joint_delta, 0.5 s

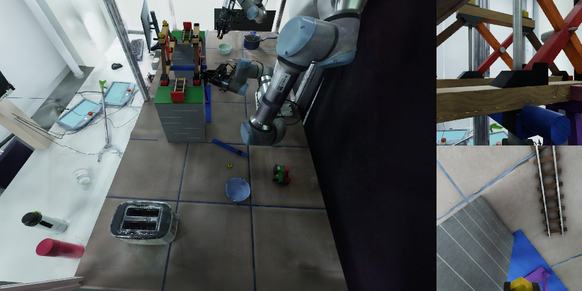R joints 53 -76 137 -97 120 -178, 429 -285 361, 27 26 -93, -83 55 -9, 24. L joints -21 -128 -110 29 42 -200, 542 81 308, 90 -44 1, -44 -90 0, 20. Camera 384 1118 1019, 2 -57 -82, -100 -5 1

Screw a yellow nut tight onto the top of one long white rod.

R562763398285351425476 L500500500500500500481
